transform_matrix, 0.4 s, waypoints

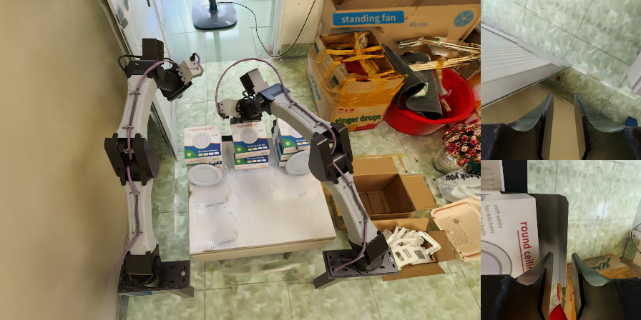R 528 -4 90, 37 44 -82, 89 8 45, 21. L 582 234 182, 52 -37 -77, -83 -42 -36, 23. Camera -131 41 896, 51 -1 -86, -6 -100 -2
right matrix: -0.264 0.890 0.372 0.528 0.892 0.080 0.444 -0.004 0.366 0.449 -0.815 0.090; gripper: 0.021
left matrix: 0.187 -0.831 0.524 0.582 -0.828 -0.420 -0.371 0.234 0.528 -0.364 -0.767 0.182; gripper: 0.023

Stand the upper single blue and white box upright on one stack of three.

right matrix: -0.270 0.883 0.384 0.531 0.890 0.078 0.448 -0.004 0.366 0.463 -0.807 0.082; gripper: 0.022
left matrix: 0.187 -0.831 0.524 0.582 -0.828 -0.421 -0.371 0.233 0.529 -0.364 -0.767 0.182
